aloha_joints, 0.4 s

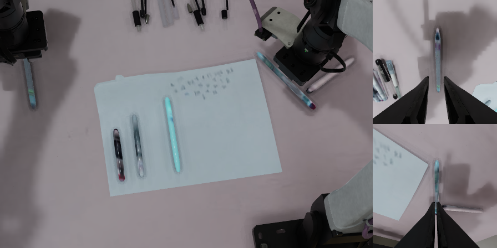R joints -4 102 60 -48 0 -40, 293 -329 51, -1 -1 -100, 60 -80 0, 3. L joints -26 126 92 -59 0 -29, 363 137 44, -3 2 -100, 6 -100 -2, 27. Camera -1 2 851, 26 -15 -95, -14 -98 12
[-0.449, 2.195, 1.614, -1.030, -0.003, -0.509, 0.30, -0.065, 1.781, 1.040, -0.841, 0.008, -0.699, 0.03]

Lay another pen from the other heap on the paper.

[-0.452, 2.177, 1.606, -1.008, 0.003, -0.512, 0.30, -0.070, 1.818, 1.001, -0.769, 0.008, -0.695, 0.28]
